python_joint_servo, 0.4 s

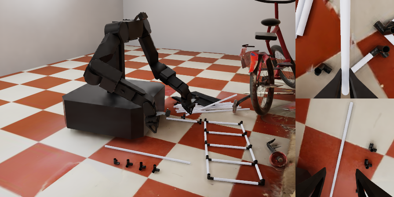R joints -10 62 43 -87 -72 -4 46, 439 -411 207, 20 17 -96, 15 -98 -14, 52. L joints 22 -8 -37 55 73 67 -17, 516 207 64, 17 25 -95, 77 -63 -2, 12. Torso joints 328. Base. Camera 852 -1697 878, -32 88 -34, 94 34 0
right.servo_j([-0.171, 1.088, 0.747, -1.514, -1.254, -0.064, 0.806])
right.gripper.move(0.052)
left.servo_j([0.385, -0.131, -0.642, 0.961, 1.276, 1.175, -0.296])
left.gripper.move(0.012)
torso.move(0.328)
base.move(0.000, 0.000, 0.000)

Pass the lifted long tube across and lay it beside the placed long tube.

right.servo_j([-0.361, 0.916, 0.746, -1.535, -1.329, -0.168, 0.997])
left.servo_j([0.328, -0.169, -0.788, 1.293, 1.248, 1.217, -0.391])
left.gripper.move(0.000)
